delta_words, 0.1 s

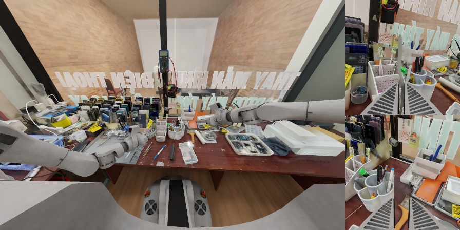R 210 411 616, -42 58 70, 86 0 52, 26. L -131 466 566, 53 23 82, 85 -17 -50, 9. Base. Camera 618, 0 50 86, 100 0 0

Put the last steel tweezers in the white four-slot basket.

R right 0 open 1 L left 7 up 7 away 11 tipaway 4 ccw 1 tipright 3 close 4 B500500500
